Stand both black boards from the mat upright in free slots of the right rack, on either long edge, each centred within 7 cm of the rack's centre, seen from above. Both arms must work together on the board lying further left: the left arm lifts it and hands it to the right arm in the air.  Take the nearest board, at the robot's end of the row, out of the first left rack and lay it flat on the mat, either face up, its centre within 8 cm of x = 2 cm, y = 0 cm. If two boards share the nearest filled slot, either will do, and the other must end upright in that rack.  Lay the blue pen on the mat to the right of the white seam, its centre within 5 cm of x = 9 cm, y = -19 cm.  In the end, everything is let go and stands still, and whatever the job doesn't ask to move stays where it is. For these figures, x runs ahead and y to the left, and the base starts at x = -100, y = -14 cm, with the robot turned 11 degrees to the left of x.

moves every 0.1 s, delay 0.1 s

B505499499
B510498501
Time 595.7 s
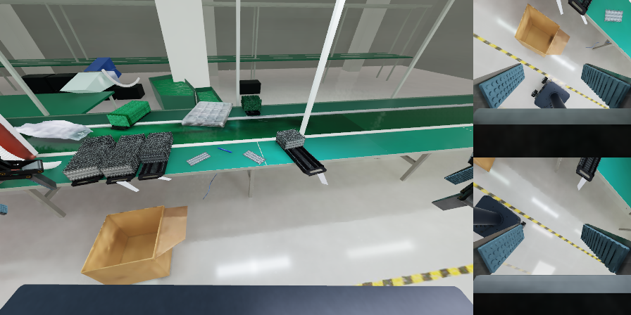C539 R624580314500595530576480562085 L377582310500596527577483561085 E500539

B514497502
B517496502
B518496502
B518496502
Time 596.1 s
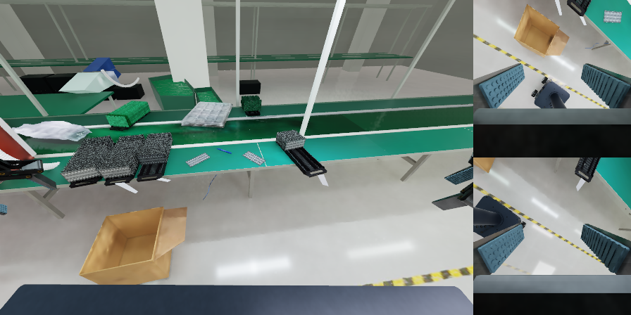C539 R627579312500595530576480562085 L381581310500596527578483560085 E500539

B518496503
B518495503
B518495503
B518495503
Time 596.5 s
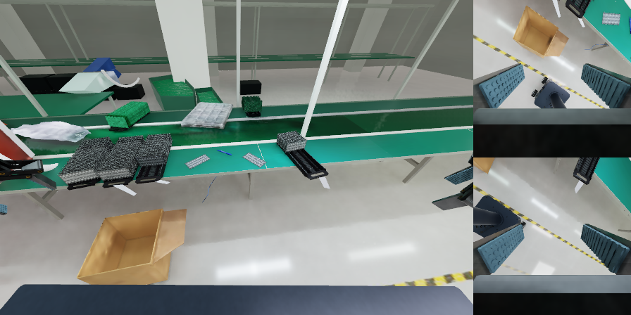C539 R624579313500595530576480562085 L378581312500596527578483560085 E500539

B518495503
B519496503
B519496503
B519496503
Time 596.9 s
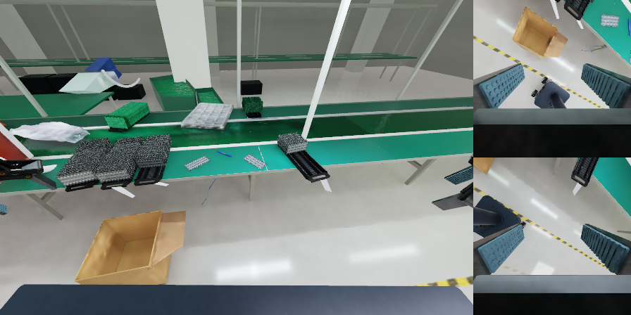C540 R628578315500595530576480562085 L381580312500596527577483561085 E500539

B518495503
B518495503
B518495503
B518495503
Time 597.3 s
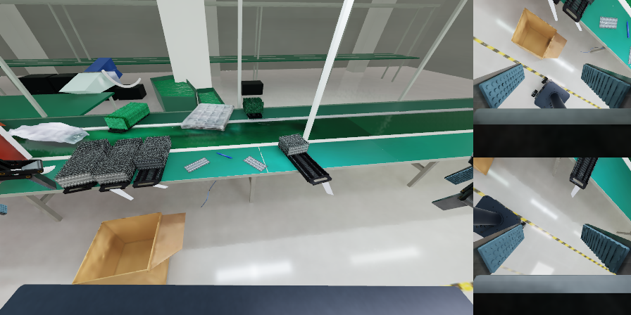C539 R625579315500595530576480562085 L378581311500596527577483561085 E500539

B518496503
B518496503
B518496503
B518495503
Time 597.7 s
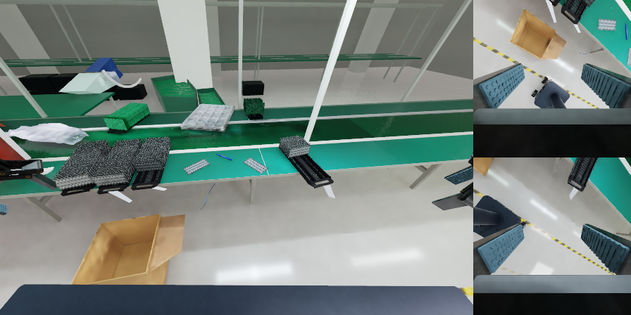C539 R628581314500595530576480562085 L381583310500596527577483561085 E500539

B518495503
B518495503
B518495503
B518495503
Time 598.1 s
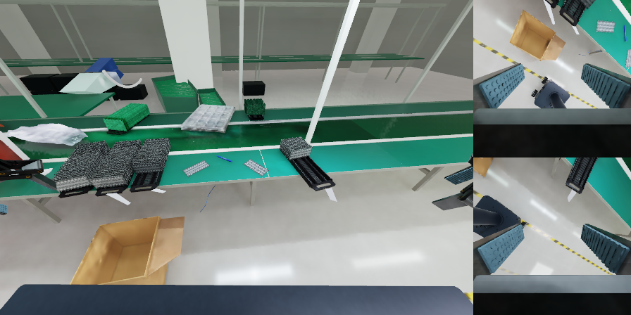C539 R625581314500595530576480562085 L378583312500596527578483560085 E500539

B519496503
B519496503
B519496503
B518495503
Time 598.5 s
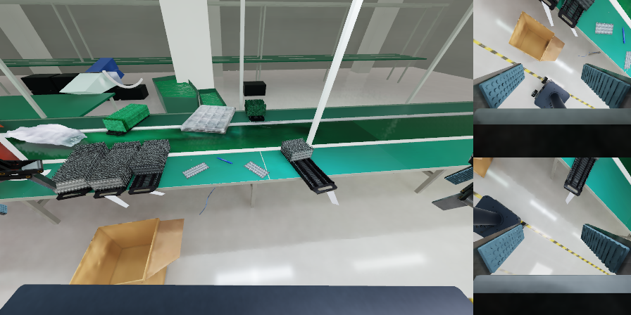C539 R625577315500595530576480562085 L379579313500596527578483560085 E500539

B518495503
B518495503
B518495503
B518496503
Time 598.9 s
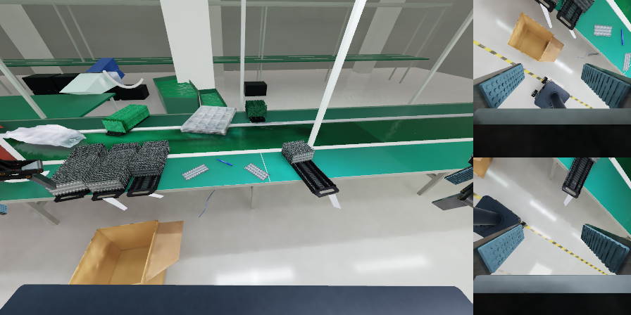C540 R627583312500595530576480562085 L381585309500596527578483561085 E500539

B518496503
B518496503
B518495503
B518495503
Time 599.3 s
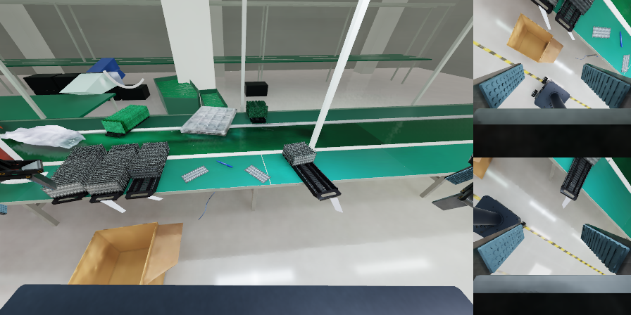C540 R623580311500595530576480562085 L376582308500596527577483561085 E500539

B518495503
B518495503
B518495503
B518495503
